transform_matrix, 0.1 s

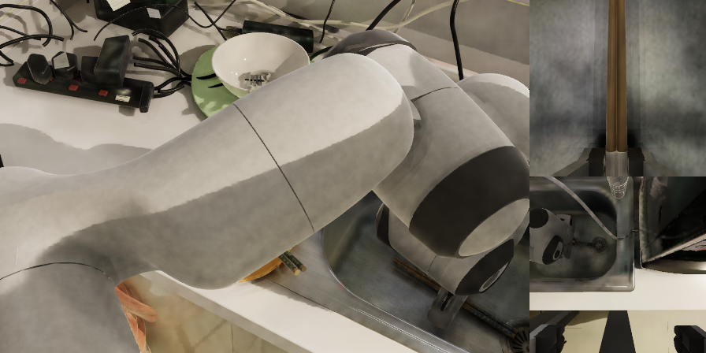R 330 -260 354, 5 1 -100, -2 -100 -1, 78. L 539 -10 -186, 1 3 -100, 99 -15 0, 14. Camera -117 7 733, 59 32 -74, 49 -87 1
right matrix: 0.998 -0.022 0.054 0.330 -0.023 -1.000 0.014 -0.260 0.053 -0.015 -0.998 0.354; gripper: 0.078
left matrix: 0.149 0.989 0.005 0.539 0.988 -0.149 0.025 -0.010 0.025 0.001 -1.000 -0.186; gripper: 0.014

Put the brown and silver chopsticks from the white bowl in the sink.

left matrix: 0.148 0.989 0.002 0.541 0.989 -0.148 -0.001 -0.012 -0.001 0.002 -1.000 -0.192; gripper: 0.009
